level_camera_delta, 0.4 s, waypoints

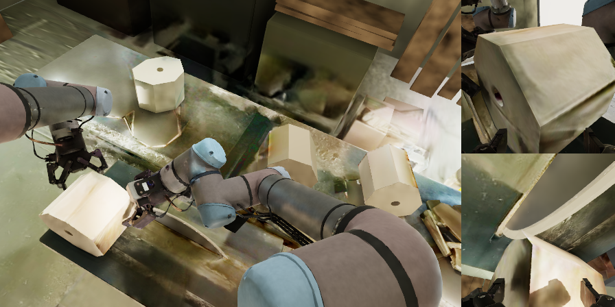R -199 777 396, -71 68 -15, 15 -6 -99, 88. L -325 799 458, 40 45 -80, -90 4 -43, 88. Camera 868, 8 78 61, 99 -11 0

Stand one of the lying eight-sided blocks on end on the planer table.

R496507497500500500500 L501504493500500500500
